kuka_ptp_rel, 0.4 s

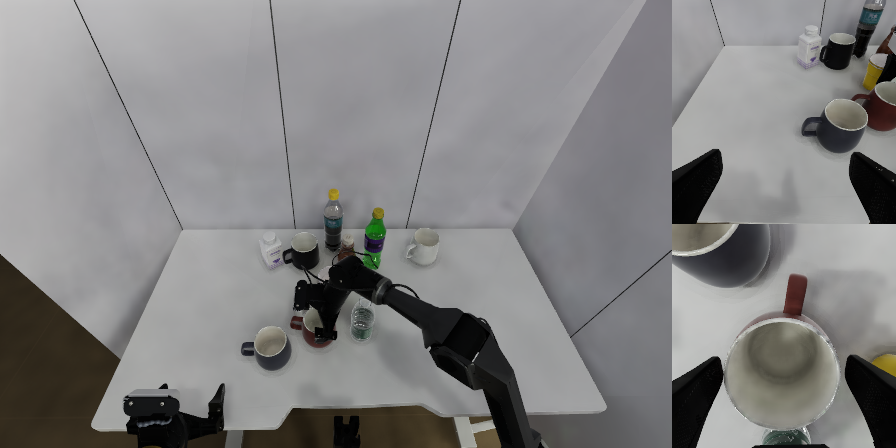R joints 46 126 -110 10 67 -45, 314 76 75, 0 29 -96, 100 -2 0, 99. L joints -2 1 -30 2 62 -1, 112 308 196, 86 -2 -52, -3 -100 0, 100. Camera -96 57 845, 70 -3 -71, -3 -100 1

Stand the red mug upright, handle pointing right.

R: PTP_REL {A1 0.03, A2 0.30, A3 -0.23, A4 0.00, A5 0.20, A6 0.00}
R: GRIP(58.0)
